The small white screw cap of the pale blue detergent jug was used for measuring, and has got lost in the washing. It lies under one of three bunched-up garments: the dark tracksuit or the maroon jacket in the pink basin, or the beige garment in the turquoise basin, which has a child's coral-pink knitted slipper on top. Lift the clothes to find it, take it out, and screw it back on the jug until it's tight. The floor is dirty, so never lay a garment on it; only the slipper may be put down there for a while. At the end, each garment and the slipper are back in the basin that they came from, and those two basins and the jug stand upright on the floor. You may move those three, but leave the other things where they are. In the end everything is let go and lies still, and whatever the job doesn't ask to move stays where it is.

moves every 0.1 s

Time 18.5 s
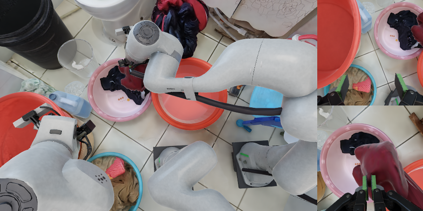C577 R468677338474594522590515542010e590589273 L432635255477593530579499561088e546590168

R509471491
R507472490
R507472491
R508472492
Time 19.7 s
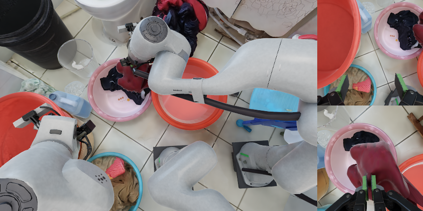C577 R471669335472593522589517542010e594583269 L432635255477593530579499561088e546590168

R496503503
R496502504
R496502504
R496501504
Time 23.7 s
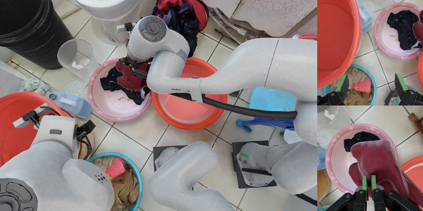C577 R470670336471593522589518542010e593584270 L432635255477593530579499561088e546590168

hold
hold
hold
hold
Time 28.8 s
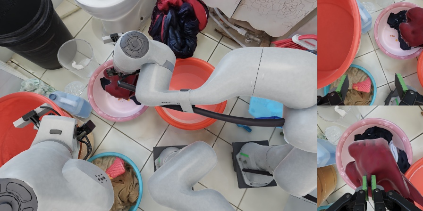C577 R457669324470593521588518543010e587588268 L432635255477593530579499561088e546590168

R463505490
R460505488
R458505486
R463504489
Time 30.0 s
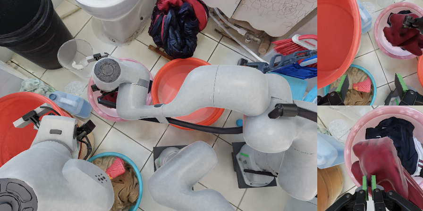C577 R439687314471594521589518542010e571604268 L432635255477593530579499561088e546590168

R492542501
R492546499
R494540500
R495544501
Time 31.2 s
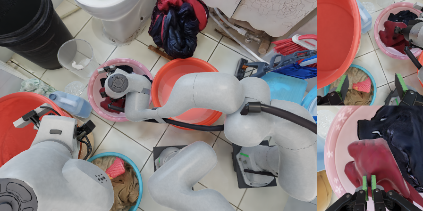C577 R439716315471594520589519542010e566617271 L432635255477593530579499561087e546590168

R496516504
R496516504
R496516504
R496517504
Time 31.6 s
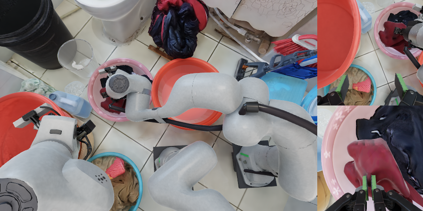C577 R440718315471594520589519542010e565617271 L432635255477593530579499561087e546590168

R495518505
R495516504
R495514503503501499533
R495512502503501499533
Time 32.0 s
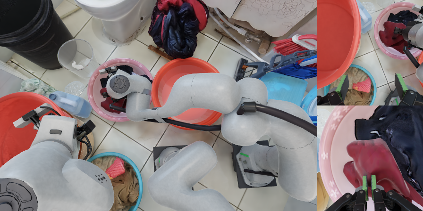C577 R439719316470593520589519542016e565619271 L432635255477593530579499561087e546590168

R495511502502501499533
R499514500502501498520
R502520498501501497508
R503521496501501497500
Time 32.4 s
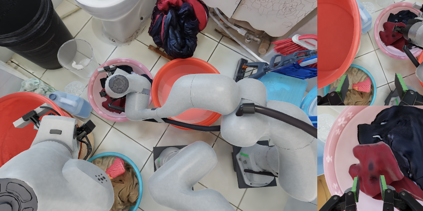C577 R438718317469593522589519542043e564619270 L432635255477593530579499561087e546590168

R503519496
R501515496
R500507499
R500502501
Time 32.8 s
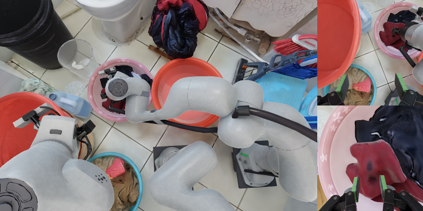C577 R438722316471593523589518542043e563621270 L432635255477593530579499561087e546590168

hold
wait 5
R504486498
R507472495
R511465496500495499500
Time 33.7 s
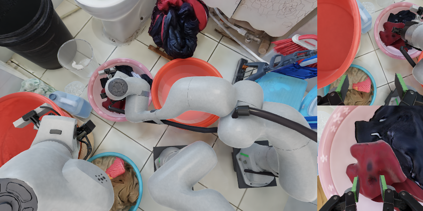C577 R438721316471593523589517542043e563621270 L432635255477593530579500561087e546590168

R514460497501491498500
R518464500502484496500
R521471503504478494500
R522479505504475494500
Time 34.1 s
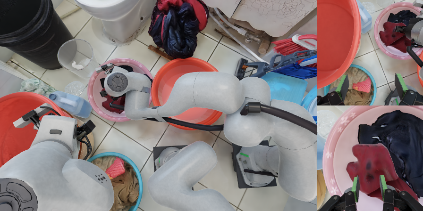C577 R440714318471593522584513553043e566616271 L432635255477593530579500561087e546590168

R521484505505473494500
R520485505505472494500
R520485505506471493500
R519484505506471493500
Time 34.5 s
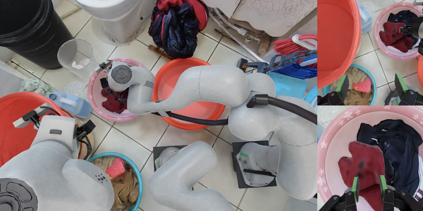C577 R444713322472594519569506572043e569615274 L432635255477593530579500561087e546590168

R519483505507471493500
R519482505507471494500
R519482504507471494500
R519483504507471494500
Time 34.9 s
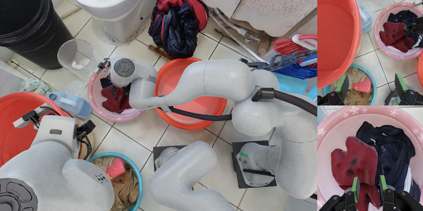C577 R447711326472594518548498588043e572614277 L432635255477593530579500561087e546590168

R519483504507471493500
R519483504507471493500
R519483504506471493500
R518483504506471494500
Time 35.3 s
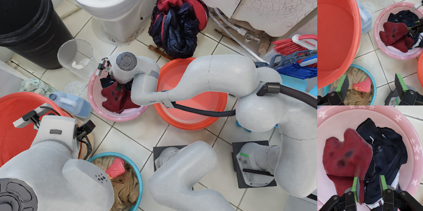C577 R451710329474595516524490597043e574613280 L432635255477593530579500561087e546590168

R518483505507471494500
R517484505507473494500
R516485502506475495500
R514485500505478495500
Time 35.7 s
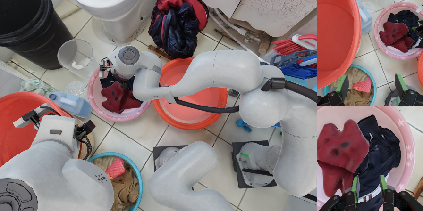C577 R454709332475596515503485599043e577613282 L432635255477593530579500561087e546590168

R513485499505479496500
R512486499505480496500
R512486499505481496500
R512486498504483496500
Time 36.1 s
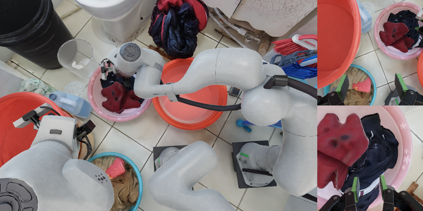C577 R456708335476596515484481597043e578613283 L432635255477593530579500561087e546590168

R510487496503488498500
R508487495502491499500
R506488493501494499500
R506488492501494499500
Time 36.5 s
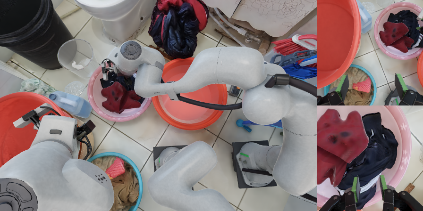C577 R457707335477596514480481596043e579613284 L432635255477593530579500561087e546590168

R506489492501495499500
R505489493501495499500
R506490493501496499500
R506494494501497499500
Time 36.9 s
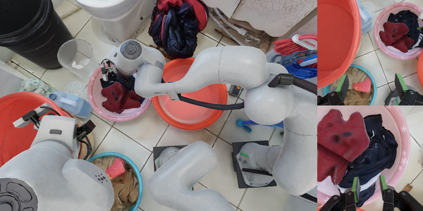C577 R457705335476596514477480595043e579611283 L432635255477593530579500561087e546590168

R506498495
R504501497
R501502499
R498502501
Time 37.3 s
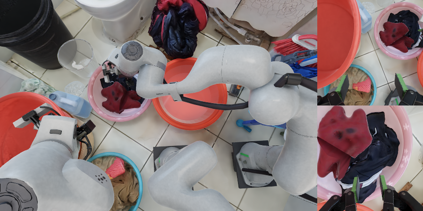C577 R459704333478596514475480595043e581609283 L432635255477593530579500561087e546590168

R496501502
R496501502
R496501502
R496501502
R497501502
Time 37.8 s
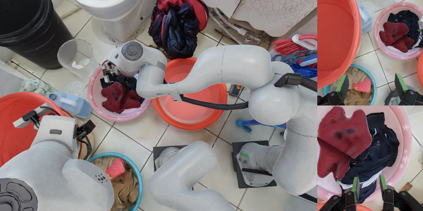C577 R459704333477596514475480595043e581609283 L432635255477593530579500561087e546590168

R497502502
R498502502
R498502502
R495516503
R493528505499502500500
R492528505
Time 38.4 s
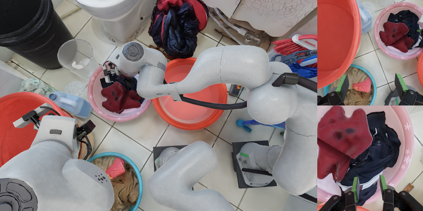C577 R459706333477596514475480595043e581610284 L432635255477593530579500561087e546590168

R490531505
R488528504
R488524504
R489520504
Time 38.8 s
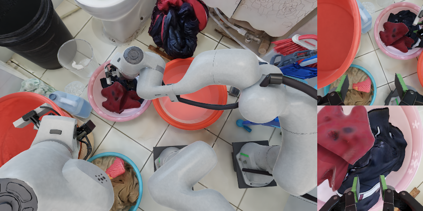C577 R458717334477597512476482595043e578616285 L432635255477593530579500561087e546590168

R490516504
R491513504
R492508504
R493507503
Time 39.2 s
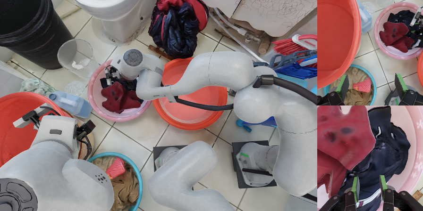C577 R457721334477596512476482595043e576619285 L432635255477593530579500561087e546590168

R493507503
R493508503
R493509503
R493508503
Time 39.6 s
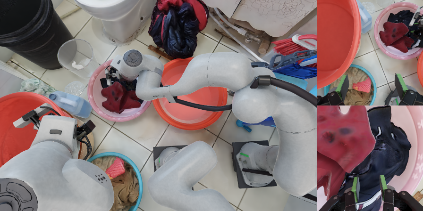C577 R457723335477596513476482595043e576621285 L432635255477593530579500561087e546590168

R494507502
R495506502
R495506502
R496505502
R496505502
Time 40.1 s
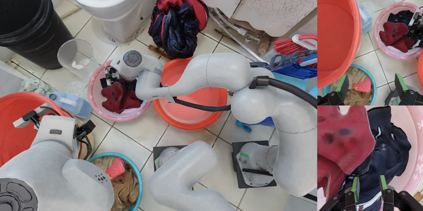C577 R456723335477596513476482595043e575622285 L432635255477593530579500561087e546590168

R496505502
R497505502
R498504502
R500504502
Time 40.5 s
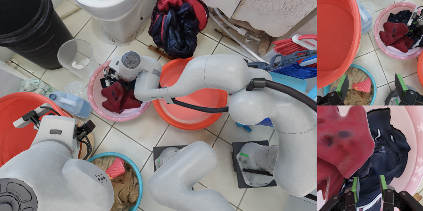C577 R455724335477596514476480595043e574623284 L432635255477593530579500561087e546590168

R502503502
R503502501
R503502501
R503502501
R503502501
R503502501
R503502501
R503502501
R503502501
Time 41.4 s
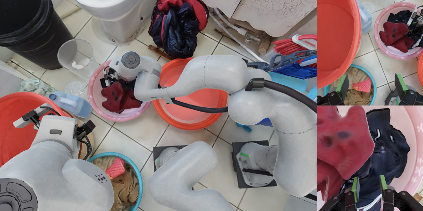C577 R454724335477596514476480595043e574623284 L432635255477593530579500561087e546590168

R503502501500501500460
R503502501500501500460
R503502501500501500460
R504502503500502500476
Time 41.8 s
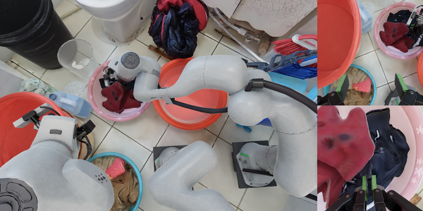C577 R453723335476596514476480595010e573623284 L432635255477593530579500561087e546590168

R507504502500502499490
R507503501499501499491
R506502500499501499491
R506502500
R506502499
R506502499
R506502499
R505502499
R505502499
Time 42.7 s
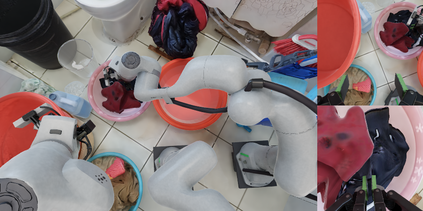C577 R454724336476596515477480595010e574623284 L432635255477593530579500561087e546590168

R505502499
R505502499
R505502499
R505502499
R505502499
R505502499
R505502499
R505502499
R505502498
R505502498
R505502498
R504487502
R504472505
R503458507
R502445509
R502445508
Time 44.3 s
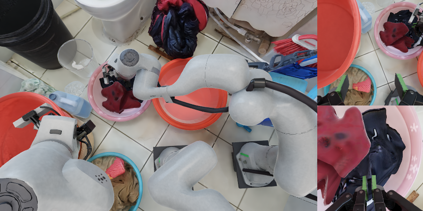C577 R454719337477596515478480595010e574622284 L432635255477593530579500561087e546590168

R502438508
R500433509
R498430506
R497423503499498502491
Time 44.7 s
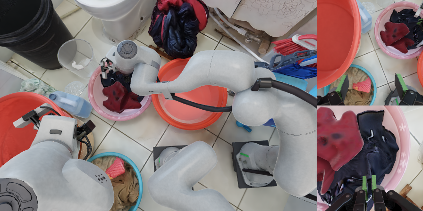C577 R455710341479596516479479596010e575618283 L432635255477593530579500561087e546590168

R496420499498497502491
R495423496498497503491
R494422494498496503491
R494423491497496503491
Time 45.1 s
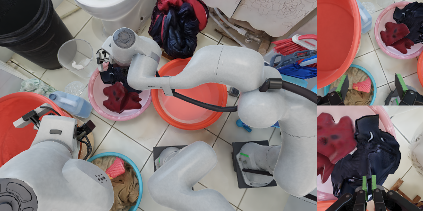C577 R455696343479596518480478596010e576614282 L432635255477593530579500561087e546590168

R495427489497496502491
R501427487497497503491
R507427486497497503491
R507438485497497503491
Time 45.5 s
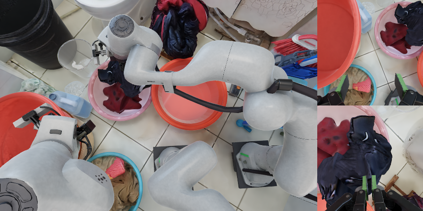C577 R456684344479596518481478596010e577610280 L432635255477593530579500561087e546590168

R521447484496498502491
R534458482496500502491
R543464481496501502491
R551467481497502502491
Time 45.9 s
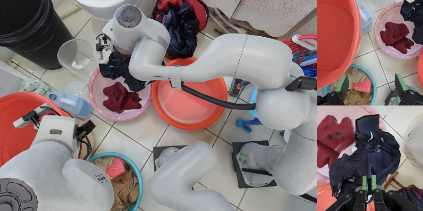C577 R461677344479596516484480597010e582603280 L432635255477593530579500561087e546590168

R555469478498504503491
R556470476498505503491
R545473474498504502491
R546474474499504502491
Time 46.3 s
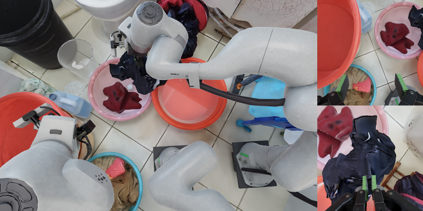C577 R477675344479596516489482598010e594590278 L432635255477593530579500561087e546590168

R546474475499505502491
R549474477499506503491
R542474480499505503491
R545474482500506502491 L504508512498501499467
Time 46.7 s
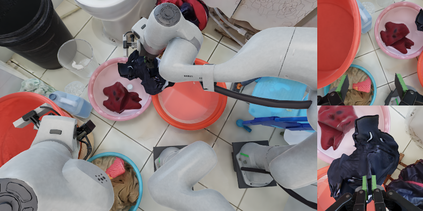C577 R488674342479597515495484598010e602582273 L432635255477593530579500561087e545590168

R547474481500506502491 L509517524496503498467
R550474480500506503491 L512524535495504497467
R541475481501504502491 L510521533495502498483
R544476482501503502491 L509522535494502498500
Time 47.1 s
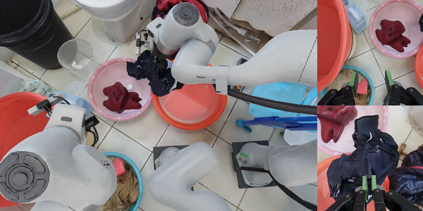C577 R500673340479597515502485599010e608576266 L436641262481594528582499557054e542588169

R546477482501504502491 L508523535494501498500
R550477483501504502491 L510526538493502497500
R543477486503503502491 L508521532495501497500
R545477487503503501491 L509522534495501497500
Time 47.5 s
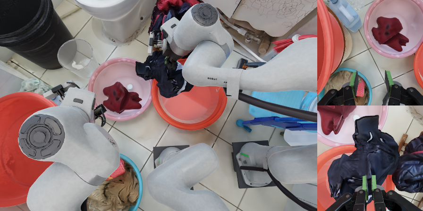C577 R510672339479597514507487599010e612571259 L439647270483596524584501554054e537584172

R546477486503504502491 L510523537495501496500
R550478486503505502491 L512526541495502496500
R542479489503504502491 L510522534496501496500
R546479489504504501491 L510523535495501496500
